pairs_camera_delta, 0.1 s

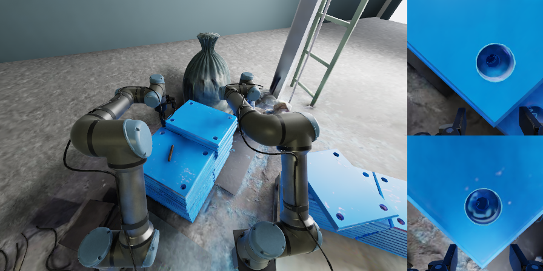R 236 -124 1185, -8 72 69, -28 -68 68, 59. L -267 -83 1101, -4 71 71, 29 68 -67, 59. Camera 1236, 1 -68 -73

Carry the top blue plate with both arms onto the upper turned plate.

R: position x=+0 y=+0 z=+0 rotation rx=+0.0 ry=+0.0 rz=+0.1 grip=+1 | L: position x=+2 y=+0 z=+1 rotation rx=-0.1 ry=+0.0 rz=-0.1 grip=+1
